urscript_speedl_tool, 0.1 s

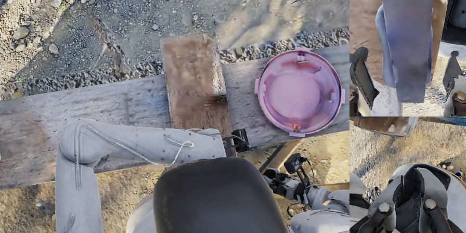R 293 1173 -7, -76 53 39, 65 61 46, 10. L 114 1149 63, 11 99 2, 23 0 -97, 75. Camera 1247, 0 99 16, 100 0 0

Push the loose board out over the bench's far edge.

speedl(in_tool([0.000, 0.000, 0.000, 0.00, 0.00, 0.00]), a=5) # right
rq_move(233) # right
speedl(in_tool([0.021, 0.000, -0.182, 0.00, 0.00, 0.00]), a=5) # left
rq_move(94) # left
